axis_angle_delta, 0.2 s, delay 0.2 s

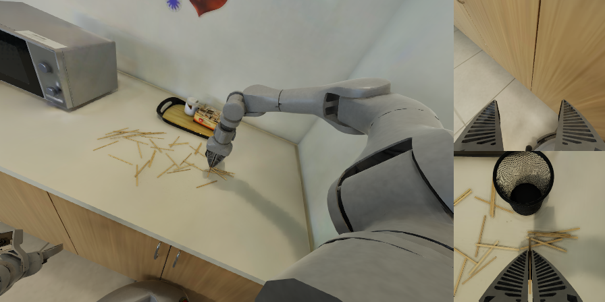R 528 -399 61, 11 -9 -99, -61 -79 0, 3. L 455 224 -176, 53 -2 -85, -2 -100 1, 119. Base. Head -33 45. Camera 60 -10 641, 57 -54 -62, -45 -84 32

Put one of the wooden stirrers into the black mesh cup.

right position: 1.6 -1.1 3.7; rotation: -0.70 -0.71 0.09 3.6; gripper: 0.2
left position: 0.0 0.0 0.0
base: 0.0 0.0 0.0
head: 0.0 -0.1
